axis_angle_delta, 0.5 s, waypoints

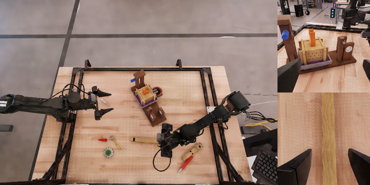R -140 -105 45, 5 48 -87, 100 -9 0, 45. L 45 172 197, 21 -95 -23, -98 -21 -1, 79. Camera -298 5 1043, 43 1 -90, 1 -100 -1

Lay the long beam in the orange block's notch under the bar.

right position: 0.1 1.9 -3.2; rotation: 0.08 -0.18 0.98 0.3; gripper: 4.4
left position: 0.0 0.0 0.0; rotation: 0.45 0.05 -0.89 0.1; gripper: 7.9
